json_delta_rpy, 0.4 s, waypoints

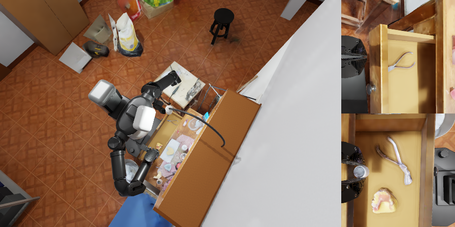R 217 -145 115, -1 3 -100, 2 100 3, 23. L 68 268 73, 63 -6 -77, -9 -100 0, 0. Camera 394 -177 1705, -16 28 -95, 87 49 0

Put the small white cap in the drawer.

{"right": {"position": {"x": -4.9, "y": -1.6, "z": -55.7}, "rotation": {"roll": -0.2, "pitch": 0.4, "yaw": 0.2}, "grip": 0.07}, "left": {"position": {"x": -0.2, "y": 0.1, "z": 0.5}, "rotation": {"roll": -0.1, "pitch": 0.0, "yaw": 0.1}}}
